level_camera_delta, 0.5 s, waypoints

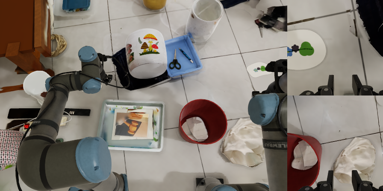R 428 728 219, 0 100 0, 100 0 -4, 32. L -267 1001 427, 0 100 1, 100 0 -4, 31. Camera 1117, -3 94 33, 100 4 0

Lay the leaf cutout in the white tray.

R500500500500500500500 L459555538500499500501
